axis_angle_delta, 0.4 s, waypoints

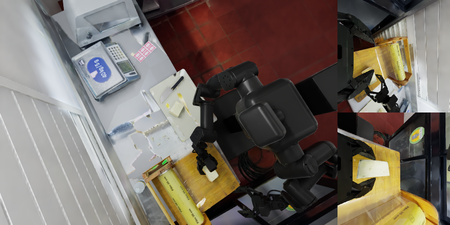R 266 166 80, -6 69 -72, 100 8 -1, 70. L 259 333 253, 77 -23 -60, -26 -96 3, 95. Camera 431 -94 1454, -8 -14 -99, -89 46 0

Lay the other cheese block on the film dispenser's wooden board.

right position: 0.2 -0.2 0.0; rotation: -0.37 -0.58 0.72 0.6; gripper: 7.7
